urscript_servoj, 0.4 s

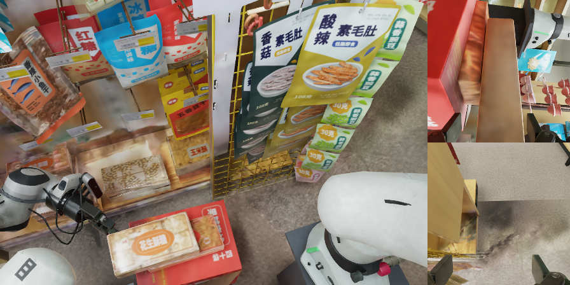R joints -21 -29 -30 -136 8 128 -53, 352 -654 853, 47 0 -88, -1 -100 -1, 88. L joints 46 94 -29 -85 5 83 55, 253 220 327, -74 -67 8, 13 -3 99, 75. Camera -70 26 1367, 44 -14 -89, -30 -95 0
servoj([-0.3585, -0.5019, -0.5316, -2.3788, 0.1462, 2.2427, -0.9286]) # right
rq_move(0) # right
servoj([0.8076, 1.6445, -0.5067, -1.4910, 0.0802, 1.4492, 0.9587]) # left
rq_move(37) # left

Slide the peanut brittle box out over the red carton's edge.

servoj([0.8547, 1.6008, -0.4956, -1.6688, 0.0613, 1.5880, 0.9579]) # left
rq_move(36) # left
